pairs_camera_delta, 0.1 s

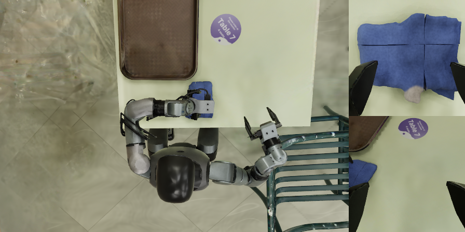R 300 -5 1188, -32 -86 40, 93 -37 -5, 82. L 100 -51 1320, 42 -12 90, -2 99 15, 81. Camera 1361, -3 23 -97

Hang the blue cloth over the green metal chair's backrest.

R: position x=+0 y=+0 z=+0 | L: position x=+4 y=-12 z=-4 rotation rx=-1.1 ry=+1.3 rz=+0.4 grip=+1
